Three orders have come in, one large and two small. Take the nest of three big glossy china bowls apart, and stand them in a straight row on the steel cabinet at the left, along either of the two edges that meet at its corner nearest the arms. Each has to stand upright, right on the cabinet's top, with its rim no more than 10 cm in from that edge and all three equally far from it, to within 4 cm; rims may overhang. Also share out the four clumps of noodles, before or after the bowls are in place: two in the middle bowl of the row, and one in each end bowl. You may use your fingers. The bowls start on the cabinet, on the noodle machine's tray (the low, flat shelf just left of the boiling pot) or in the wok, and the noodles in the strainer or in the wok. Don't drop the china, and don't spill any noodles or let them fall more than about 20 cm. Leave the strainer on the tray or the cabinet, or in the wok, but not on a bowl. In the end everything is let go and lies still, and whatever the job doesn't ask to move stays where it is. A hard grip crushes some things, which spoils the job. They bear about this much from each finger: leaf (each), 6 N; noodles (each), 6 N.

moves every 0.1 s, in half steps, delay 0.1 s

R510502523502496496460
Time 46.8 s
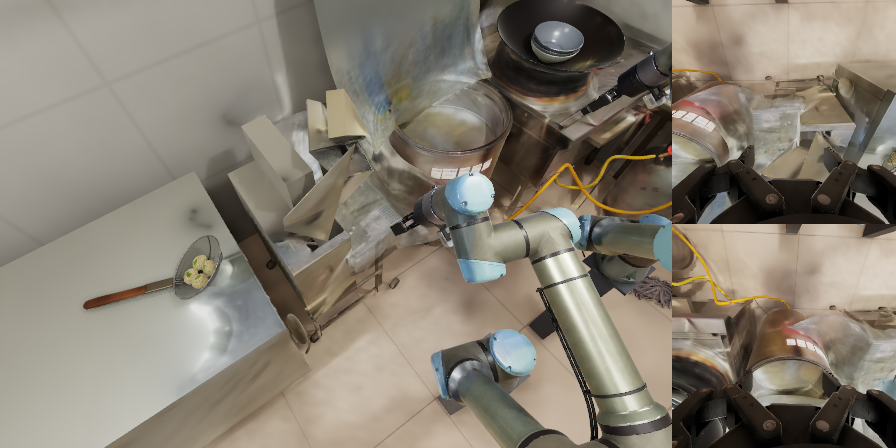C556 R675705482473589537418499443088 L526703383476587542416502447088

R518504548503492494460
R529508579505488490460
R534508591505486488460
R542512612507482485469
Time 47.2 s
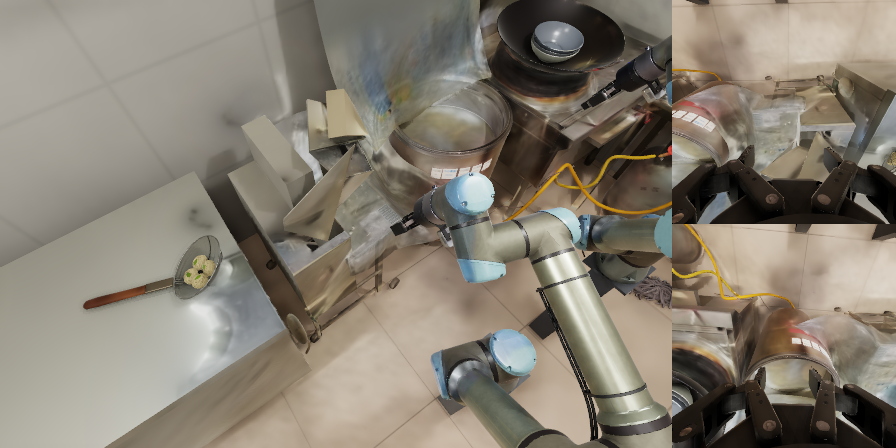C556 R679707493475589538422504438047 L526703383476587542416502447088

R549512625510480483479
R552514635510480483489
R552512633510480483500
R552512635508480483500
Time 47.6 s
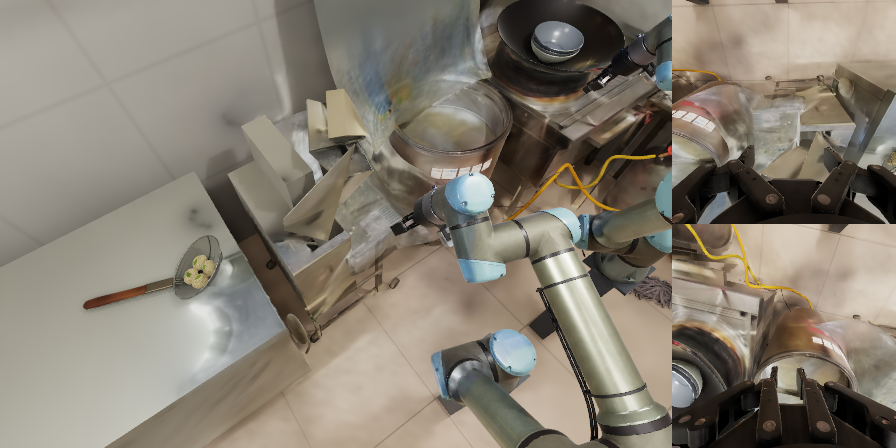C556 R686709513479589540430514430027 L526703383476587542416502447088

R552514635510478483500
R552514635510478483500
R552514635510478483500
R552514635508480483500
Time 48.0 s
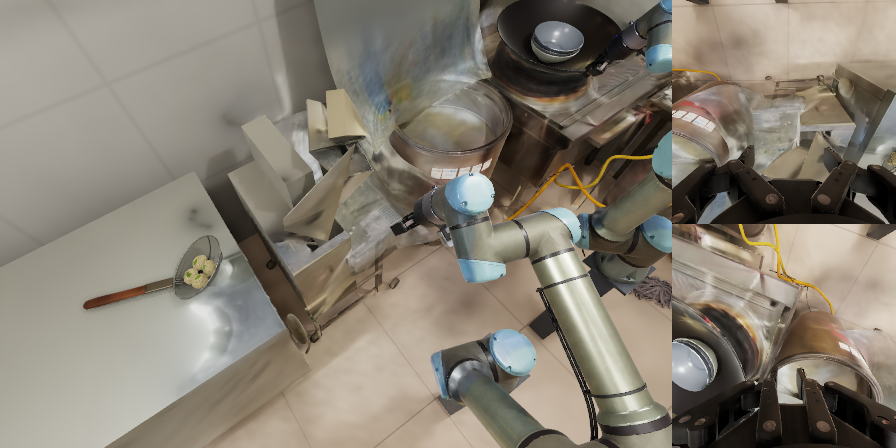C556 R695711537483589542442526423027 L526703383476587542416502447088

R552514635508480483500
R552514635510480483500
R552514635510478481500
R552514635510478483500
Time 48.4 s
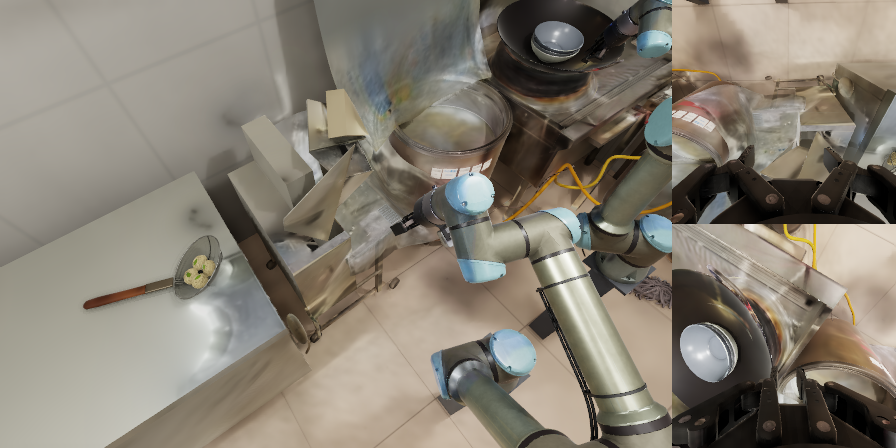C556 R704713561487588545456535418027 L526703383476587542416502447088

R552514635508478483500
R552516635510480483500
R550518633510480483500
R545528627510480483500
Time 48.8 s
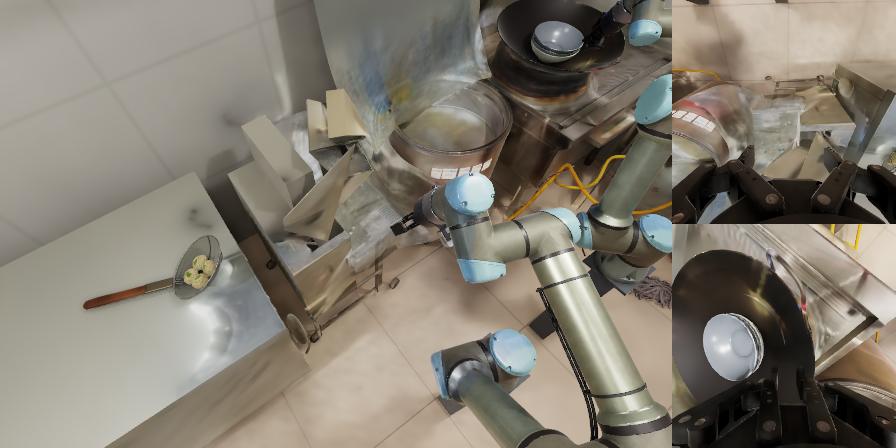C556 R714716588491587549474545415027 L526703383476587542416502447088

R539536620508478483500
R523560601508480483500
R510574583507482485500
R499572556505486488500
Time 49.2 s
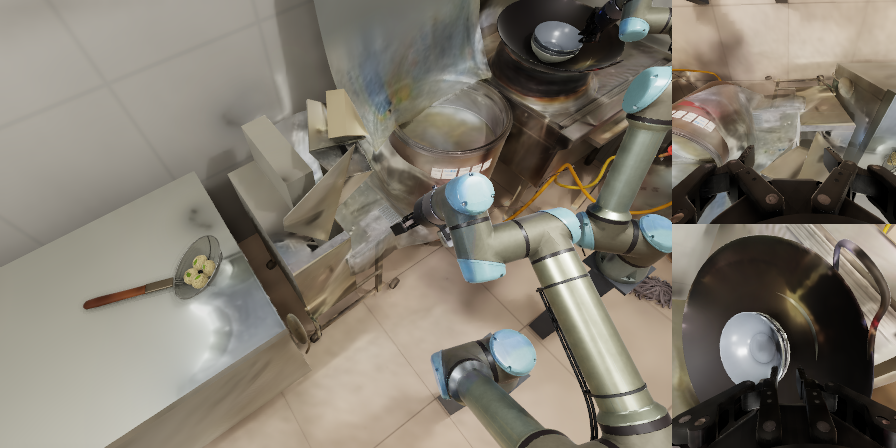C556 R719724605493585552488551415027 L526703383476587542416502447088

R498556542505490492500
R498528520502494496500
R499514510
R500504500
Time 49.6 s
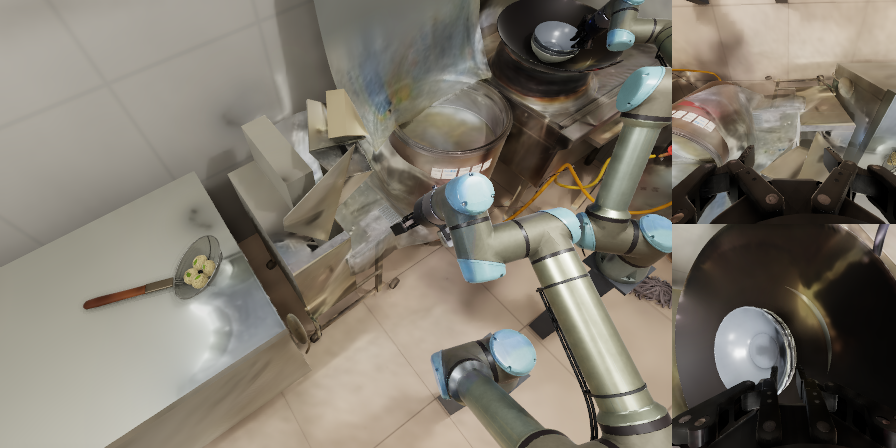C556 R719732612494584554495554416027 L526703383476587542416502447088

hold
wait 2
R501520512
R500538522502500500500
R501556532
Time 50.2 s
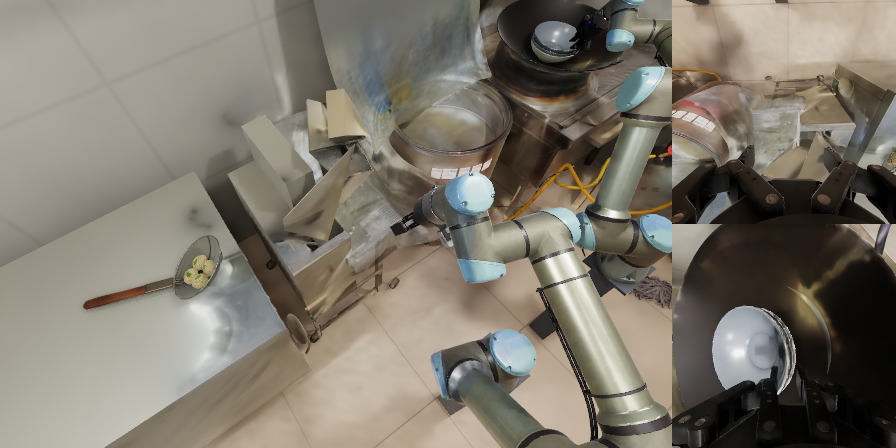C556 R719735614494584554495553416027 L526703383476587542416502447088

R499558534504500500500
R497552530
R498536524
R497516512
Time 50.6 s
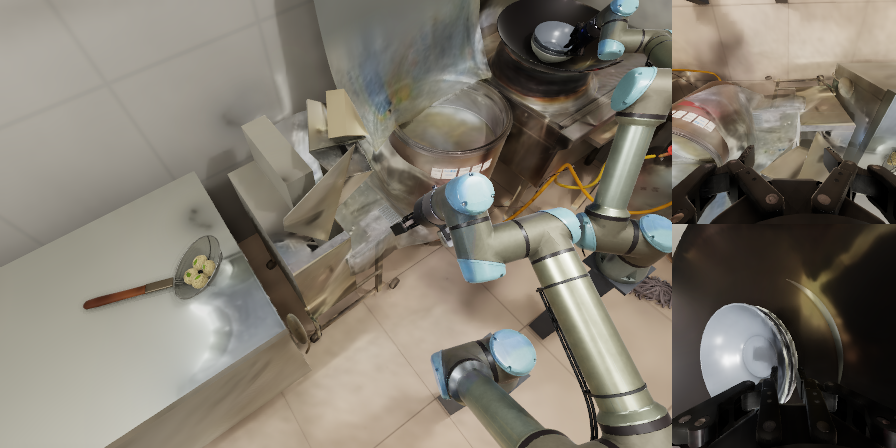C556 R719744619494583555495555416027 L526703383476587542416502447088

R499508506
R500498502500502500474
R500498502500502500474
R500500500500500500475
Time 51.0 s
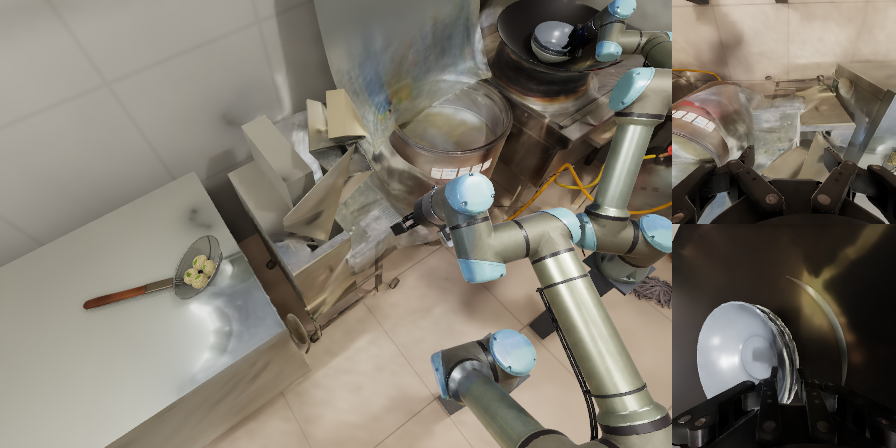C556 R719745620494583555495555417019 L526703383476587542416502447088

R498502500500500500490
R498488496488498501495
R499476492474500502495
R501466488464498501495
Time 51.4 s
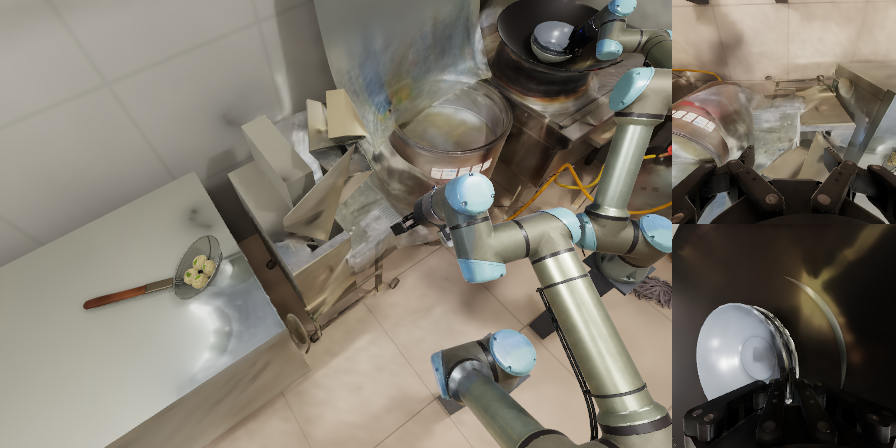C556 R719744619493585552495551414006 L526703383476587542416502447088

R501466490464498501495
R501478494478498500495
R498490498490500499496
hold
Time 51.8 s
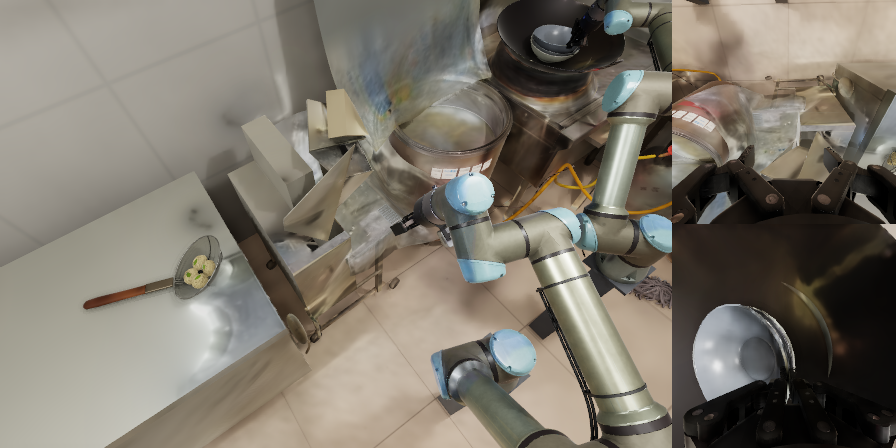C556 R719739618493593535495535406005 L526703383476587542416502447088

hold
hold
hold
R498498500500500500518
